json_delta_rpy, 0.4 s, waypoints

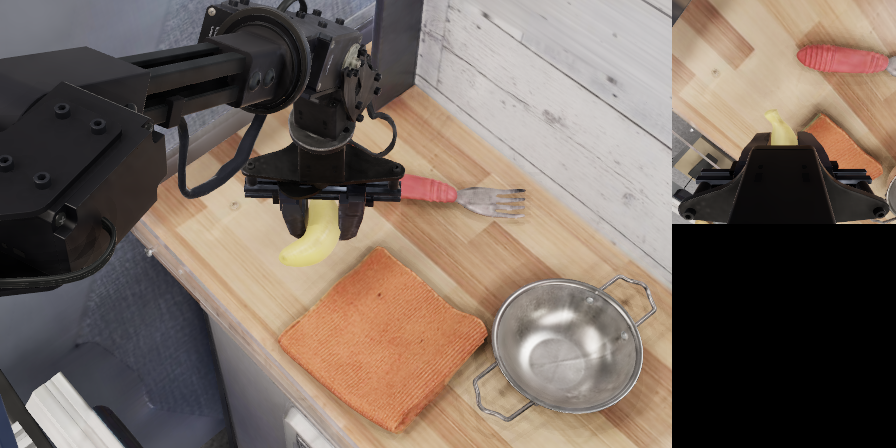R 265 104 62, -1 0 -100, 74 -67 -1, 21. Camera 36 -176 605, 36 42 -84, 76 -65 0

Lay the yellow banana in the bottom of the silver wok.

{"arm": {"position": {"x": 60.9, "y": -146.0, "z": 7.0}, "rotation": {"roll": 0.4, "pitch": -1.1, "yaw": -27.0}, "grip": 0.00}}
